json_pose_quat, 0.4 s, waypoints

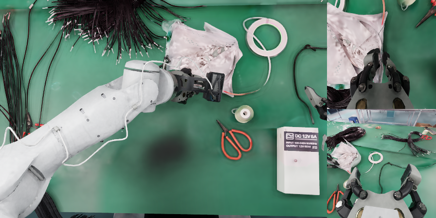R 460 -343 175, 94 25 -25, 26 -97 0, 120. L 470 -39 36, 17 -53 -83, -96 12 -27, 7. Camera 301 4 874, 13 5 -99, 1 -100 -5
{"right": {"position": [0.460, -0.343, 0.175], "rotation": [0.078, -0.782, -0.103, -0.609], "gripper": 0.120}, "left": {"position": [0.470, -0.039, 0.036], "rotation": [0.107, 0.606, -0.741, 0.268], "gripper": 0.007}}

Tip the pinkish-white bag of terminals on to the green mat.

{"left": {"position": [0.467, -0.016, 0.037], "rotation": [0.107, 0.606, -0.741, 0.269], "gripper": 0.000}}
